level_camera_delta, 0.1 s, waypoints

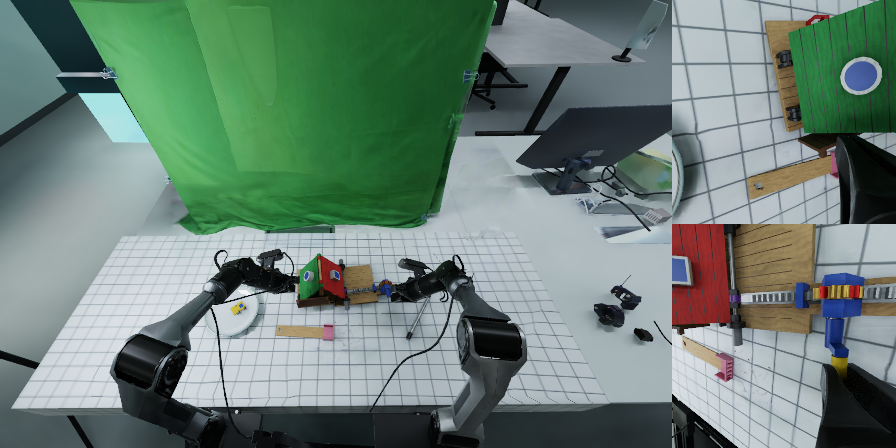R 182 826 398, -52 85 12, 86 51 10, 11. L -150 770 406, 45 87 23, 89 -43 -10, 0. Camera 899, -1 76 65, 100 1 0

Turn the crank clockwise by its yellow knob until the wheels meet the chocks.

R511500502501500498489 L500500499501500499500
